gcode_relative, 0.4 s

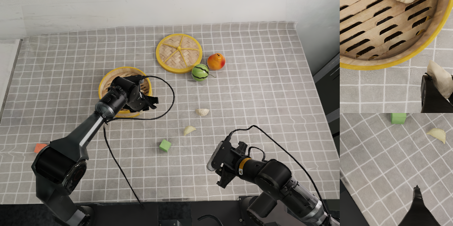R 149 -169 167, 35 33 -87, 81 -57 11, 40. L 370 80 108, 17 -10 -98, 4 -99 11, 19. Camera 28 -15 872, 38 -1 -92, -5 -100 -1

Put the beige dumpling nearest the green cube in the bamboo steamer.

T1 G91 G1 X0.0 Y0.0 Z0.0 A0.0 B0.0 C0.0 S39.9
T2 G91 G1 X26.5 Y35.6 Z-1.8 A1.6 B0.1 C-0.3 S13.1
